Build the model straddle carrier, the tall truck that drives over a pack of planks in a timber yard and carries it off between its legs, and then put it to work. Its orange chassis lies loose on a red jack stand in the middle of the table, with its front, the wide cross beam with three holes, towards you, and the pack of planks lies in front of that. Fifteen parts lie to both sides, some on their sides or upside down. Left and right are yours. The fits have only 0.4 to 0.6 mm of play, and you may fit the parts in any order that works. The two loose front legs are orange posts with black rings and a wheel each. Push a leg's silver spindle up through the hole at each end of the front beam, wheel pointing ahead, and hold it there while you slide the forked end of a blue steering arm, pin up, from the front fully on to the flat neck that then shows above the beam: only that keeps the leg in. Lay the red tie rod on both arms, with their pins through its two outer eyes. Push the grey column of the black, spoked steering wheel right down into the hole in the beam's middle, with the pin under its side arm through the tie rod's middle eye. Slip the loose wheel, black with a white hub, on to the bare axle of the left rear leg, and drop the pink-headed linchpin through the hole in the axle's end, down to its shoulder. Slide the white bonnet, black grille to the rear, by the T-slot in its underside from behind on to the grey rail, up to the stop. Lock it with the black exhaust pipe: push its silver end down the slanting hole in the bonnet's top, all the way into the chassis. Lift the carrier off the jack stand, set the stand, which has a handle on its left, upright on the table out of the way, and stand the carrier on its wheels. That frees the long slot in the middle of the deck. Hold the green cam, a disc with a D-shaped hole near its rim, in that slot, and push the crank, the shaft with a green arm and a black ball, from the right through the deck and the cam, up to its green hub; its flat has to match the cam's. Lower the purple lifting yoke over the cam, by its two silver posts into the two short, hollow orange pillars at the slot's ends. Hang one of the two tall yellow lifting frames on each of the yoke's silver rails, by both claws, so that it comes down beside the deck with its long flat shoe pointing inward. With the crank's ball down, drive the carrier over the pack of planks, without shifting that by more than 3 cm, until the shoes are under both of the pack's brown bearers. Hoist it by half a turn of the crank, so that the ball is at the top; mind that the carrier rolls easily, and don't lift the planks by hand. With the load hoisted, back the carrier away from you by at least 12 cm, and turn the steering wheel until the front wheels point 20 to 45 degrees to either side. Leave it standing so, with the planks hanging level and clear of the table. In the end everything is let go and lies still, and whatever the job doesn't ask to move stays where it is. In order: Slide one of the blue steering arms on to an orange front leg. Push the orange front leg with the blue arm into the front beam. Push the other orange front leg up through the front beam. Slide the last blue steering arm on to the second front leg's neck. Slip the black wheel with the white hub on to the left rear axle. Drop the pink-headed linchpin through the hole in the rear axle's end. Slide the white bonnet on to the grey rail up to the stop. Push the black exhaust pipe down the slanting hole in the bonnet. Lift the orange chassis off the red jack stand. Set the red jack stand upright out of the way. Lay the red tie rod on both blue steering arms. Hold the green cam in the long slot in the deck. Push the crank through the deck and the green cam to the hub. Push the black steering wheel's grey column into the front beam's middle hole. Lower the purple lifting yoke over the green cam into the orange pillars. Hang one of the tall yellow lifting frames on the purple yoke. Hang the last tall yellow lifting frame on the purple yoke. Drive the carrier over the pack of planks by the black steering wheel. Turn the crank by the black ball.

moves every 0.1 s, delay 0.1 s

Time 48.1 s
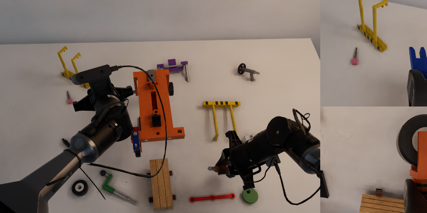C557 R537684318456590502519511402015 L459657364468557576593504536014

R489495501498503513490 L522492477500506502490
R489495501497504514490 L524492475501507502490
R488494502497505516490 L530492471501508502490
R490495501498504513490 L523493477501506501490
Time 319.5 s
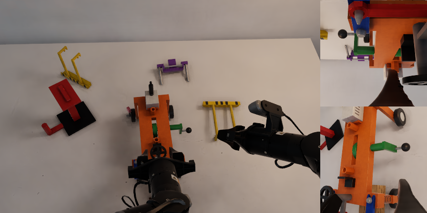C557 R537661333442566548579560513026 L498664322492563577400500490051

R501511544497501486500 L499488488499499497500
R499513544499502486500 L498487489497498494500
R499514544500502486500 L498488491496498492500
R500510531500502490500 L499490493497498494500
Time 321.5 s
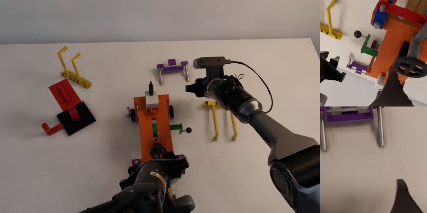C557 R533686389492575566600504507030 L497658314511577563409534475051

R477515533514495499500 L500492493492494484500
R476513528513494500500 L500492493492494485500
R479509522510495501500 L500493494494495488500
R486501514507497501500 L499492494493493485500
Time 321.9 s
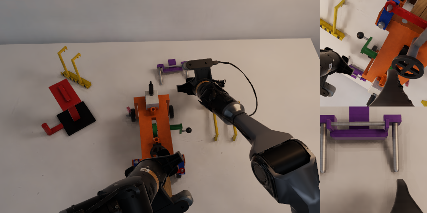C557 R528694399491566575599499512030 L497656312518580558416543466051

R492495508504499502500 L498492493491491482500
R496492504503500502500 L498491493489488479500
R497492503502500502500 L498491493488487479500
R497493503 L498491494488486479500
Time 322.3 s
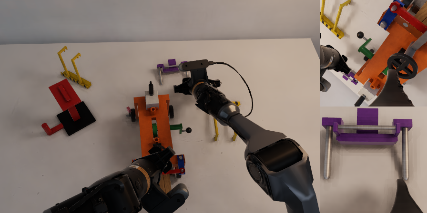C557 R526695401490563577599498514030 L495655311524581553428552454051

R497493503 L498491495488486479500
R497494502 L497490495488486479500
R498497501 L497490496488486479500
R499498500 L497490496488485480500
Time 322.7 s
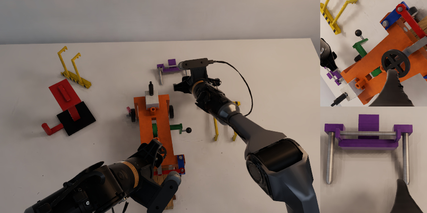C557 R525694401490562577599499514030 L493654310532582547447557437051

L497491497488485480500
L497490498488484480500
L497490498488484480500
L497490499488484480500
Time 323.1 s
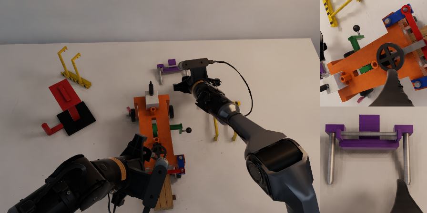C557 R525694401489562577599500514030 L491654310539582543469555422051

L496490499488484481500
L499490499492489486500
L501490498496494490500
L502491499499497494500
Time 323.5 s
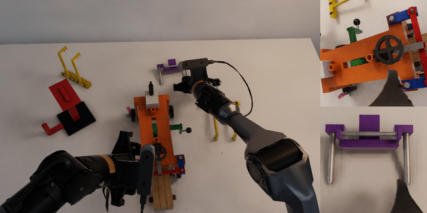C557 R525694401489562577599500514030 L489653310544581540489549413051

L503492499501499495500
L503492499501499496500
L503492499501499496500
L502493499501499497500
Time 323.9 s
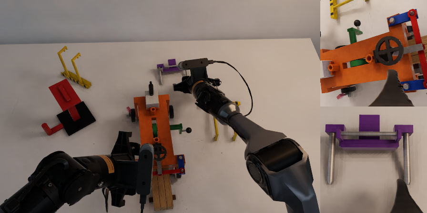C557 R525694401489562577599500514030 L489653310545580540491548413051

L502495499
L501497500
hold
hold
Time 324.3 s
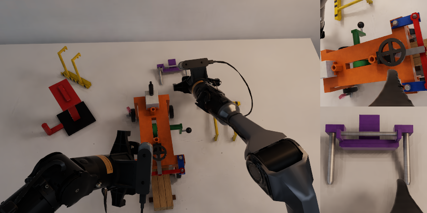C557 R525694401489562577599500514030 L489651310547579541493549413051

hold
L498499501496495495500
L495498501492490490500
L492498502489486487500
L491498501488485486500
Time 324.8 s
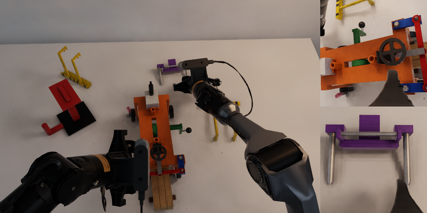C557 R525694401489562577599500514030 L489651310549577540502545411051

L491499502487485485500
L491499502487485485500
L491499502487485485500
L491499501488485486500
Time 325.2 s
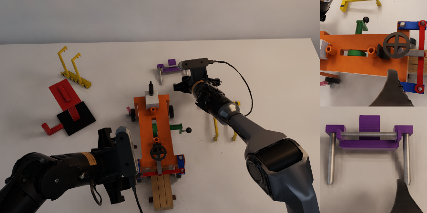C557 R525693401489562577599500514030 L485650311555574540524531408051

L491499501488485486500
L490499501487485485500
L490499501487485485500
L490500501487485485500
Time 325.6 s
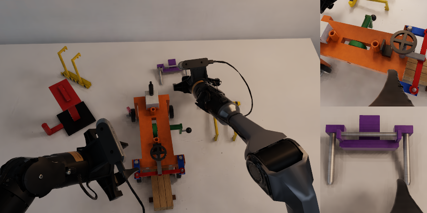C557 R525693401489562577599500514030 L482648313559569542545515412051

L490500499487486485500
L489500499487486484500
L489500498487487484500
L490500498487487484500
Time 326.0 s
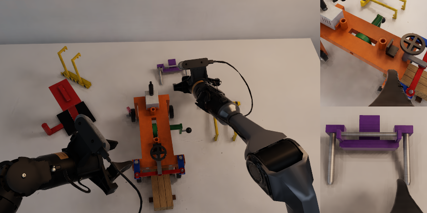C557 R525693401489562577599500514030 L478648314563563546562495421051

L490501498487488483500
L489501499488488483500
L488500499488488483500
L489500499489488483500
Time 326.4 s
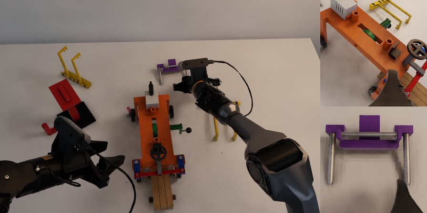C557 R525693401489562577599500514030 L473647316566556550572474435051

L488500498489488482500
L488501498490489481500
L487501498490489481500
L487501499491489481500
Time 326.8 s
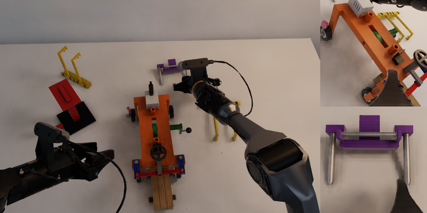C557 R525693401489562577599500514030 L468647317567549556575454452051

L487501498492490482500
L489501498494491484500
L491500497495493486500
L494500497496495489500
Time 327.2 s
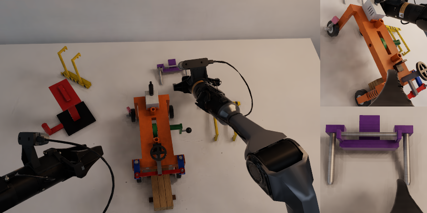C557 R525693401489562577599500514030 L462648318566541563571438467051

L496500496497497490500
L496500496498497491500
L496500496498497491500
L497500496498498491500
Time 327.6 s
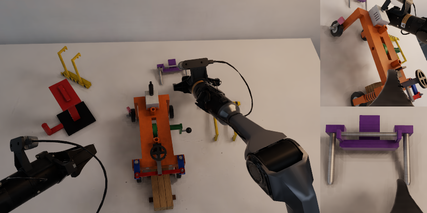C557 R525693401489562577599500514030 L458648318564537567567430475051

L500500496499500493500
L503499496500502496500
L504499496500503498500
L504499496500503499500
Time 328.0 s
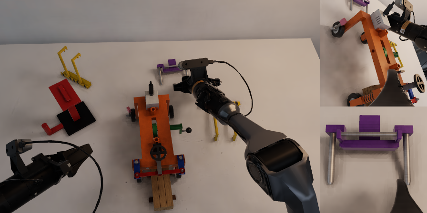C557 R525693401489562577599500514030 L457649318563534569563425479051

L505499496500503499500
L505499496500503499500
L504500497
L503500498
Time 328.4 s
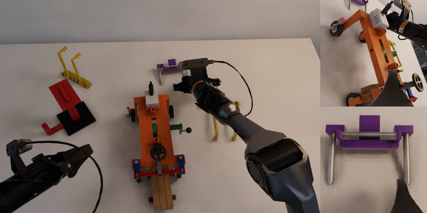C557 R525693401489562577599500514030 L457648317564534569562425478051

L502500499
hold
hold
R499505508
R498509514501500501500
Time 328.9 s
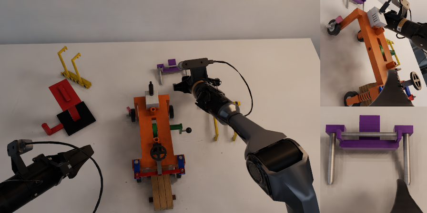C557 R525693402489562578599499514030 L458648317565534568562425478051

R499511513
R501517512
R503517512
R504516513
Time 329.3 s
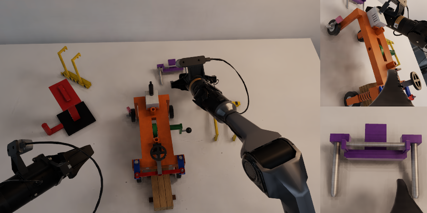C557 R522694406487560579599500516030 L458648317565534568562425478051

R506514509
R508513507
R508513507498502499500
R507514508
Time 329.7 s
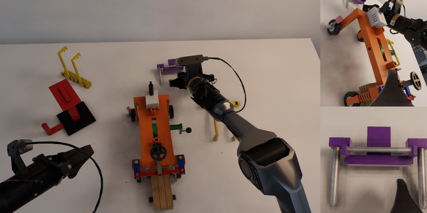C557 R522696408487560579599501516030 L458648317565534568562425478051

R507513506
R508513506498502499500
R508513506498502499500
R508512505498502499491
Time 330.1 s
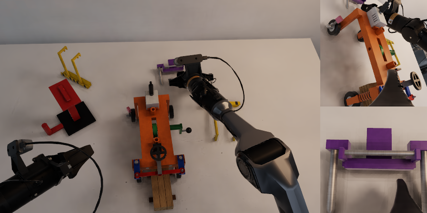C557 R521698410487560579599501516030 L458648317565534568562425478051

R508511502498502499491
R508510501498502499495
R508509501
R508509501
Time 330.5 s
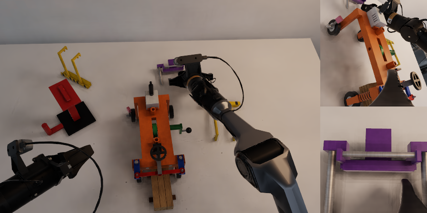C557 R521698411487560579599501516022 L458648317565534568562425478051

R508509501
R507507501499502499494
R504505500499501500494
R502502500
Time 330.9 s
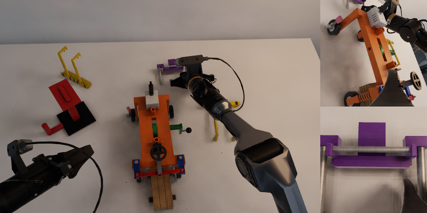C557 R523700411488561578599500514018 L458648317565534568562425478051

hold
hold
hold
R499500500500500500483
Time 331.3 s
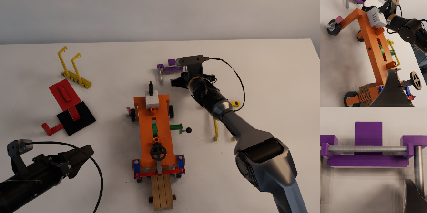C557 R524701411489561578599500514017 L458648317565534568562425478051

R499500500500500500483
R499500500500500500493
R499500500500500500494
R499500500500500500494
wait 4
R500491499 L503489501499500501500
R501481499 L507478503498501502500
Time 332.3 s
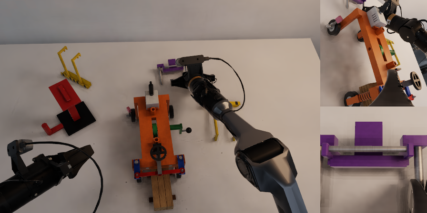C557 R524701411489561578599500514007 L458648317565534568562425477051

R501470495499498501494 L513466502495501504495
R501459492498495502494 L517460500494501506495
R499445487499491503494 L520458495493500506495
R499439483500488503494 L519459492493499506495
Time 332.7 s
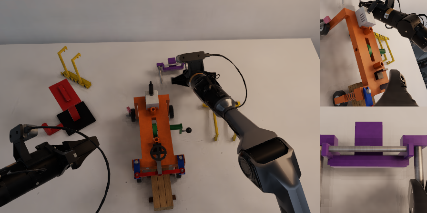C557 R523694409486564575599501517007 L463638318567540563565427478047

R500439478501485502494 L520456491494498505495
R501440475502484502494 L522453491496497504495
R503449473503485500494 L527460498498500503495
R504456473503486499494 L530469506499502502495
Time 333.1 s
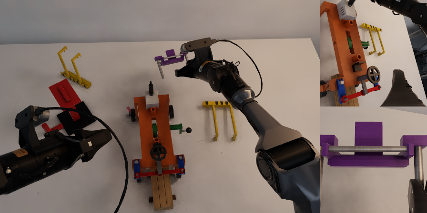C557 R523676402472564571595505532007 L472624314565548559568429482040

R505462474503487499494 L532477512500504502495
R505466471503486498494 L521488512499502501495
R505466467503485499494 L509495509500500500495
R504469468504486498494 L501497506501499500495
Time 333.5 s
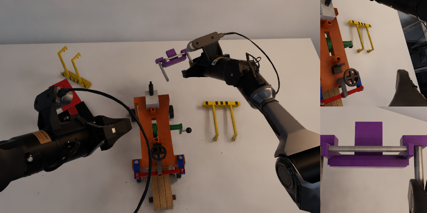C557 R524665394462564567588503547007 L481617316567551554569431479033

R501471465504485499494 L500496505501498500495
R499474462504485499494 L500497505501498499495
R498477464503486499494 L499497504
R495478463503485501494 L499498504
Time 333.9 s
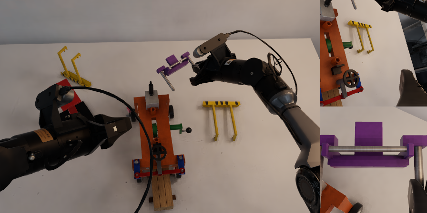C557 R524657382452562561579501561007 L482617316567550554569431479027

R492479461504484501494 L499499503
R492482464504485502494 L499499502
R489481463504485503494
R487481462504485504494
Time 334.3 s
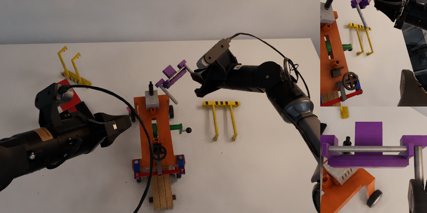C557 R521652371441560554567500574007 L482617317567550555569430479027

R488482465504486504494
R485481464505486505494
R484481463505485506494
R485483466505487506494
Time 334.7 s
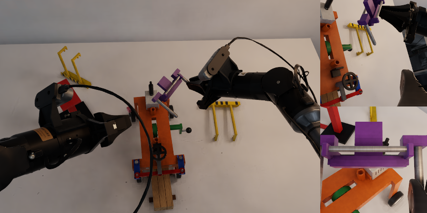C557 R517647360430555546555499584007 L482617317567550555569430479027

R482481465506487507494
R480480463506486508494
R480481466505487508494
R478480464506487509494
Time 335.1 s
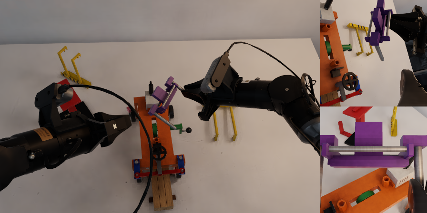C557 R513641351421548539543497590007 L482616317567550555569430479027

R478480465506487510494
R479481467506488510494
R485485476504492507494
R488486480503494507494
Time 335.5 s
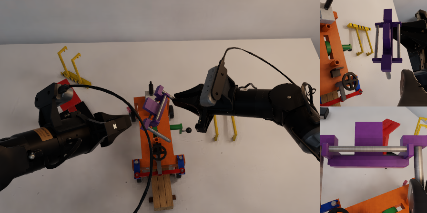C557 R507636341413538531532495595007 L482616317567550555569430479027

R489488481503494506494
R489488481503494506494
R490489482503495506494
R491490484502496505494
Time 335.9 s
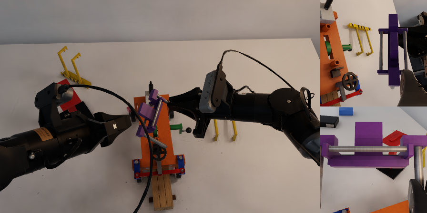C557 R504634337410533528528493596007 L482616317567550555569430479027

R492491486502496505494
R493492487501496505494
R493492487501496505494
R493491486501496504494
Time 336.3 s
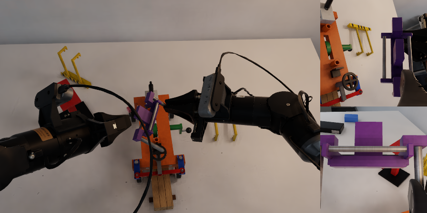C557 R502632335408529526525492596007 L482616317567550555569430479027

R495492488501497503494
R496494490501498503494
R498496492
R498497493
